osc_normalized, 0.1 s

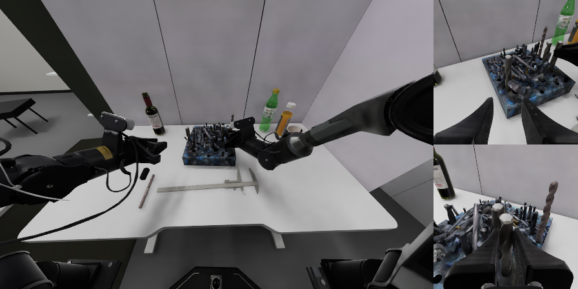R 424 -63 137, 83 49 -28, 50 -86 -2, 16. L 293 169 202, 82 -38 -43, -43 -90 -1, 32. Camera 17 -11 456, 73 0 -68, 0 -100 0

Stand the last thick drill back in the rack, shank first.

[0.000, 0.000, 0.000, 0.000, 0.000, 0.000, 1.00, 0.000, 0.000, 0.000, 0.000, 0.000, 0.000, 0.36]
